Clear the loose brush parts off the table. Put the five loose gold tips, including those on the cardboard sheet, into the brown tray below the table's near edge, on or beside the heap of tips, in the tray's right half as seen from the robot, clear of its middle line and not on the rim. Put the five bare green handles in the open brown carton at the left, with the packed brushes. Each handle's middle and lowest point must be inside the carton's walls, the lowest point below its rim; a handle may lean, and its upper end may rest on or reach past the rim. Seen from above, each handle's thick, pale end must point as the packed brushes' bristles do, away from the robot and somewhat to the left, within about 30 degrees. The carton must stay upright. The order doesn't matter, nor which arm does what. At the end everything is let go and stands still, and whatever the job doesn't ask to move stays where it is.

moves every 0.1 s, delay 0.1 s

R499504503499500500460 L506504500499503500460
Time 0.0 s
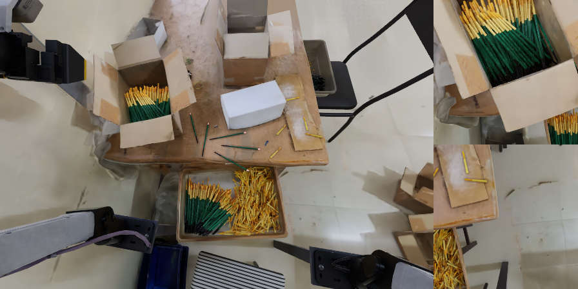C565 R597565292507589545598501483094 L421561319507586551599501485094

R498508506499499500460 L511509500498505500460
R494518514497498500460 L526521500496513501460
R491526522496498500471 L539530501495519501472
R488537529494498501483 L551538501493526503484
R487544533492498501500 L557542500493529503500
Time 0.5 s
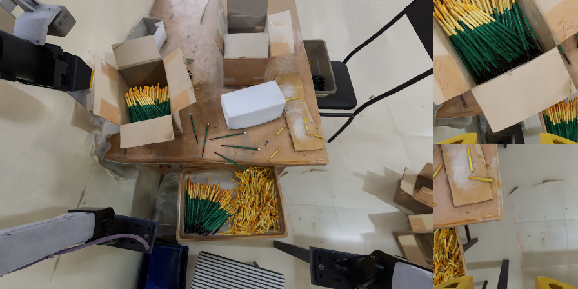C565 R595572297504590543599501487029 L430569319513589544596500471029

R485548535491498501500 L561547501492531504500
R485550536491498500500 L561550501491532505500
R485550536491498500500 L562550500491533506500
R485550536492498500500 L562550499492533506500
R485550536492498499500 L562550498493533507500
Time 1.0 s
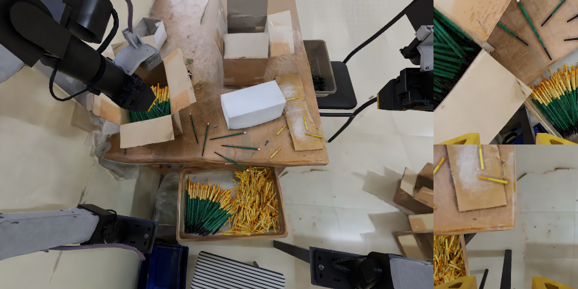C565 R588592313500595531600502493027 L455589320521594525576501435028

R484550535491498499500 L562549498494533507500
R484550536491498499500 L561550498494534508500
R485546540494498499500 L561548500495534508500
R486541544497498499500 L563543505498534507500
R486540544497497498500 L565539508501534505500
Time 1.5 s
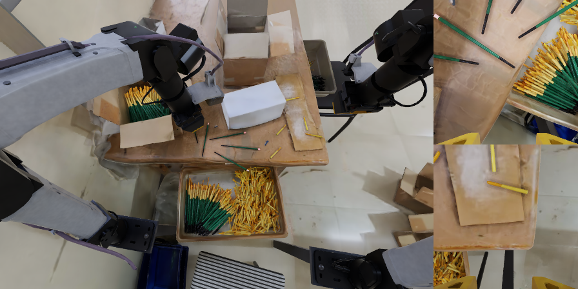C565 R581617326498599515600502498027 L480613317515599503541497409028

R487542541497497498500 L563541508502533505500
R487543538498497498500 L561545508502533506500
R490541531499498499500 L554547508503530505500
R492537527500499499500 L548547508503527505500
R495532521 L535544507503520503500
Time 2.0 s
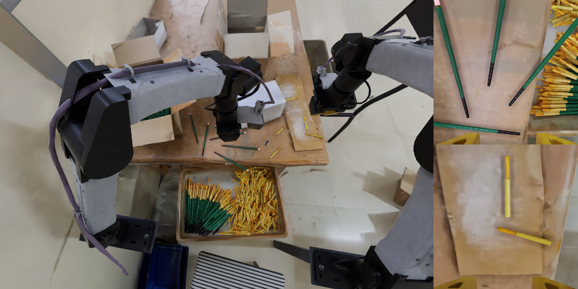C565 R576638337498600507600502503027 L503634318504600496501496400028

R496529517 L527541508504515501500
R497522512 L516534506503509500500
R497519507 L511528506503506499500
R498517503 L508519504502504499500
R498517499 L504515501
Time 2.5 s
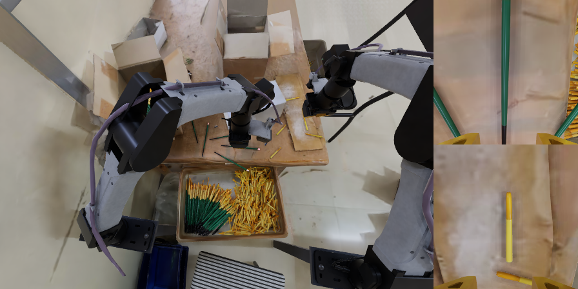C565 R576648342498600509600502503027 L511650320502600498488498401028

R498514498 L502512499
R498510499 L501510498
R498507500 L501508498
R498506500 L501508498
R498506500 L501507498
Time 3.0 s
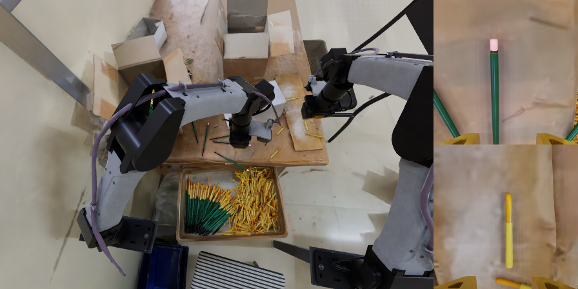C565 R576650342498600509600502503027 L511651320502600498487499401028

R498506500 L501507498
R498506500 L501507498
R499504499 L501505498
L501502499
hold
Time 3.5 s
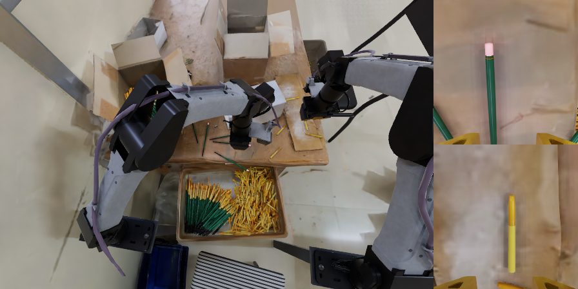C565 R575652342499600508600501503027 L511653320501600498485498401028

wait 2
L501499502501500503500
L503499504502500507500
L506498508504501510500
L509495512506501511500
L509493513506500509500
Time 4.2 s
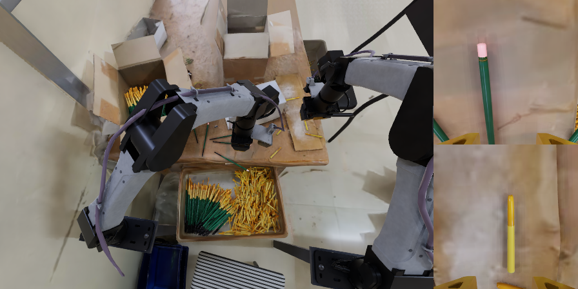C565 R575652342499600508600501503027 L511655320492600498483496402028

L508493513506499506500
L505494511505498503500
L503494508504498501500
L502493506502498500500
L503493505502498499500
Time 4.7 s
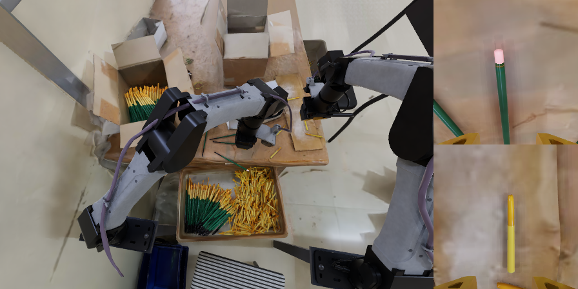C565 R575652342499600508600501503027 L513655322484599501481498402028

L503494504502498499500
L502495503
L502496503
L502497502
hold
